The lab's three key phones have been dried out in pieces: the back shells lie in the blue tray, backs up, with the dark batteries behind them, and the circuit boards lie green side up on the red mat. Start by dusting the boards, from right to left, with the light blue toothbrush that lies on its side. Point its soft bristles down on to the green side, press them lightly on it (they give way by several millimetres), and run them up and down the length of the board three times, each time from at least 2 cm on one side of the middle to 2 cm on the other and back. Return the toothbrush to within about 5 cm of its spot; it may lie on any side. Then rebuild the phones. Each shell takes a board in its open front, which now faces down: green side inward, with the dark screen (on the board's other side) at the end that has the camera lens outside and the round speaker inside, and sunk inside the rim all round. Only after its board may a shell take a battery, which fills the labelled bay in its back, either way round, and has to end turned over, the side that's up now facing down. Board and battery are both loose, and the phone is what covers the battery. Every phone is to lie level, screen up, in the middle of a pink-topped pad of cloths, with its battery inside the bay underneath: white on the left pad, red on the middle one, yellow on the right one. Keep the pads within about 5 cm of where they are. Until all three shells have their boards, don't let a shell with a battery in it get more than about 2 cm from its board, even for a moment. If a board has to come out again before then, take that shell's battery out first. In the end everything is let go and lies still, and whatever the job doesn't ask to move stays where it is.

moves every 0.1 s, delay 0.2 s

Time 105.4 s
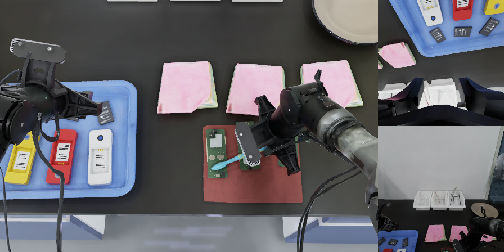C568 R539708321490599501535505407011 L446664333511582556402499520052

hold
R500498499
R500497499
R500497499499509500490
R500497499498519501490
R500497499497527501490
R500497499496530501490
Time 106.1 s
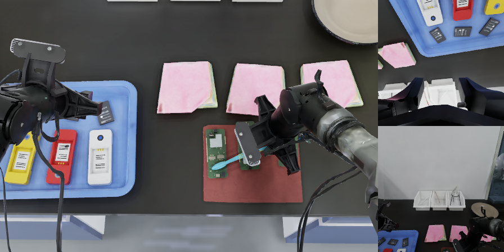C568 R539708321489599501532504406011 L446664333511582556402499520052

R500497500497530501490
R500496500497531501490
R500497500496531501490
R500496500497531501490
R500496500498521501490
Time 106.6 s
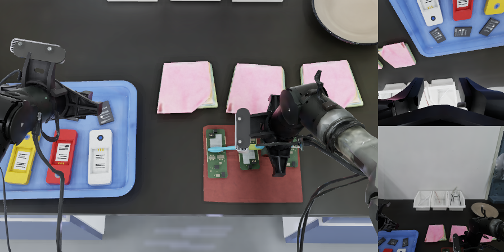C568 R539708321489599501494500400011 L446664333511582556402499520052

R500496500499512501490
R500499500499504500490
R500502500
hold
hold
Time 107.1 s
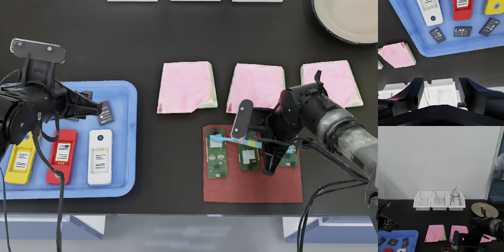C568 R539708321489599501473498404011 L446664333511582556402499520052

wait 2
R500498500
R500495500
R500496500501492500490
R500496500503482500490
R500496500504474500490
R500496500504470499490
R500496500504470499490
R500496500504470500490
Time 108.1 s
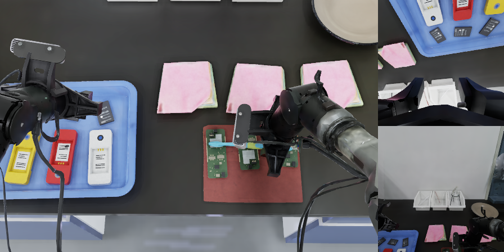C568 R539708321489599500490499401011 L446664333511582556402499520052

R500496501504469500490
R500496500504469499490
R499496500503479500490
R499496500502489500490
R500498500500495500490
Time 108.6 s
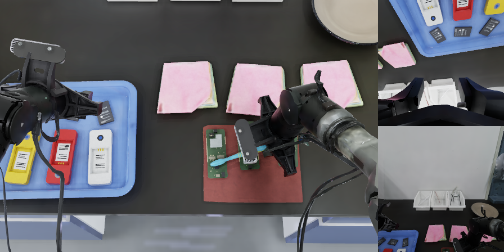C568 R539708321490599501529504404011 L446664333511582556402499520052

R500501500
hold
hold
hold
hold
